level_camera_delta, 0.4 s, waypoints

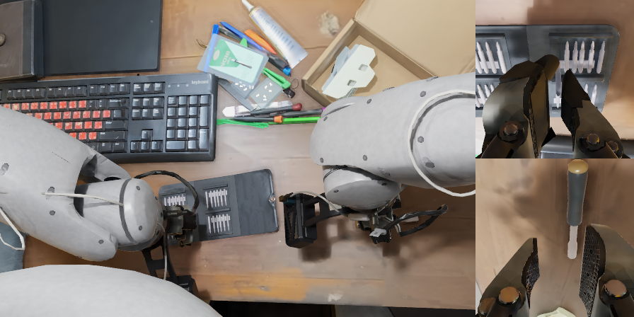R 23 806 53, 10 97 -24, -9 25 96, 27. L -287 814 48, 1 100 0, -99 1 -12, 2. Camera 854, -22 96 18, 97 23 0

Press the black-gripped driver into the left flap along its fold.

R500500500500500500501 L500508501500500500498
